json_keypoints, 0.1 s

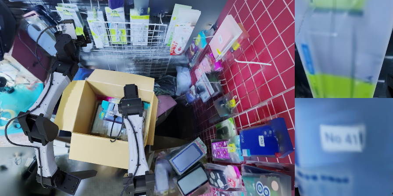R 394 -35 191, 11 4 -99, 99 12 11, 83. L 660 371 356, 88 47 -7, 47 -88 0, 97. Camera 205 -137 963, 37 9 -92, 34 -94 4
{"right": {"points": [380.7, -39.4, 310.2, 343.3, -41.4, 185.1, 444.9, -29.0, 196.9]}, "left": {"points": [555.0, 313.9, 364.7, 688.2, 318.9, 356.5, 632.6, 422.3, 356.2]}}

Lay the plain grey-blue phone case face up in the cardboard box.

{"right": {"points": [379.6, -39.3, 296.4, 333.9, -41.8, 175.2, 430.5, -29.3, 177.7]}, "left": {"points": [567.0, 319.5, 346.4, 699.9, 324.2, 332.7, 644.0, 428.2, 334.5]}}
